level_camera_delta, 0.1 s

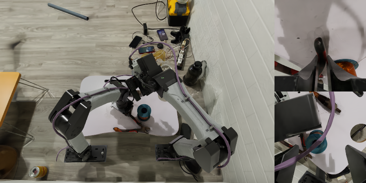R 15 651 339, -35 83 43, 80 3 60, 86. L -65 837 288, -2 100 0, 59 1 81, 14. Camera 864, -1 89 45, 100 2 0

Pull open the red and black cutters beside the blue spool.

R497489513508500502501 L507511505500499498486
